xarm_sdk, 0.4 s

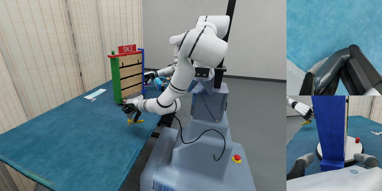R 433 -171 99, 14 96 -25, 99 -16 -5, 81, tips -5 76 140, -13 145 153, -15 87 76, -34 79 72, -51 80 66. L 306 338 55, 22 15 -96, 62 -78 2, 15, tips 1 95 118, 21 113 147, 21 87 84, 37 78 73, 54 80 67. Camera 1 906 486, 34 -85 -40, -93 -37 -1
right.set_servo_cartesian([432.6, -171.1, 99.5, -169.1, -75.0, 70.4])
right.set_gripper_position(662)
right.move_thumb(-4.8, 76.1, 140.3)
right.move_index(-12.8, 144.8, 152.8)
right.move_middle(-15.4, 86.8, 76.4)
right.move_ring(-34.2, 78.7, 72.5)
right.move_little(-51.4, 80.2, 66.2)
left.set_servo_cartesian([305.8, 337.8, 55.4, 178.8, -15.6, 38.8])
left.set_gripper_position(122)
left.move_thumb(0.8, 94.8, 117.9)
left.move_index(21.0, 113.4, 147.1)
left.move_middle(21.2, 86.7, 83.7)
left.move_ring(37.0, 77.6, 72.6)
left.move_little(54.4, 80.3, 67.3)

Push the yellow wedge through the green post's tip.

right.set_servo_cartesian([432.6, -171.1, 99.4, -169.1, -74.9, 70.5])
right.set_gripper_position(698)
right.move_index(-12.9, 144.6, 152.8)
left.set_servo_cartesian([313.9, 335.0, 71.5, 179.3, -15.6, 40.7])
left.set_gripper_position(0)
left.move_thumb(0.8, 94.8, 118.0)
left.move_ring(37.0, 77.7, 72.5)
